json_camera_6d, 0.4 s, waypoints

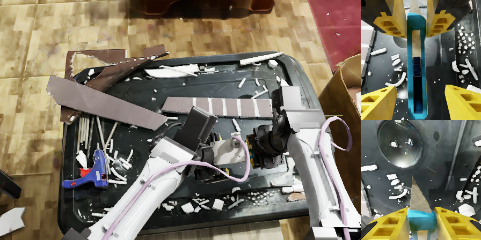R 185 87 819, -24 32 92, 17 94 -29, 26. L 102 97 796, 57 16 80, 15 94 -30, 55. Camera 866, -2 -44 -90
{"right": {"position": [0.185, 0.087, 0.819], "rotation": [0.956, -0.090, 0.280, 0.173, 0.942, -0.288], "gripper": 0.026}, "left": {"position": [0.102, 0.097, 0.796], "rotation": [0.807, -0.295, -0.512, 0.154, 0.941, -0.300], "gripper": 0.055}}

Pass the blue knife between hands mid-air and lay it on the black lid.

{"right": {"position": [0.205, 0.088, 0.826], "rotation": [0.967, -0.013, 0.256, 0.108, 0.925, -0.363], "gripper": 0.019}, "left": {"position": [0.058, 0.100, 0.761], "rotation": [0.767, -0.514, -0.383, 0.408, 0.853, -0.326], "gripper": 0.056}}
